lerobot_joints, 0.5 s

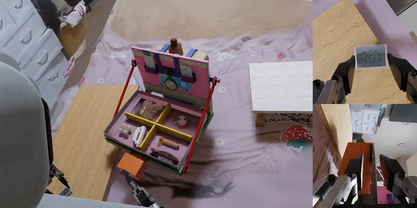R joints -93 66 -5 114 -97 8 16, 276 114 145, 64 76 3, -6 2 100, 26. L joints 102 62 0 -118 -21 -30 5, 220 363 111, -13 -23 -97, -87 50 0, 44. Camera 1 -193 860, 61 29 -74, 19 -96 -22
{"right_j1.pos": -92.6, "right_j2.pos": 66.2, "right_j3.pos": -4.5, "right_j4.pos": 114.2, "right_j5.pos": -96.6, "right_j6.pos": 8.2, "right_j7.pos": 15.7, "right_grip.pos": 26, "left_j1.pos": 101.5, "left_j2.pos": 61.7, "left_j3.pos": -0.4, "left_j4.pos": -118.0, "left_j5.pos": -21.4, "left_j6.pos": -30.2, "left_j7.pos": 5.3, "left_grip.pos": 44}

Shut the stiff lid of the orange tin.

{"right_j1.pos": -89.0, "right_j2.pos": 69.1, "right_j3.pos": -5.7, "right_j4.pos": 112.1, "right_j5.pos": -96.5, "right_j6.pos": 9.3, "right_j7.pos": 13.8, "right_grip.pos": 0, "left_j1.pos": 101.5, "left_j2.pos": 61.7, "left_j3.pos": -0.4, "left_j4.pos": -118.0, "left_j5.pos": -21.4, "left_j6.pos": -30.2, "left_j7.pos": 5.3, "left_grip.pos": 0}
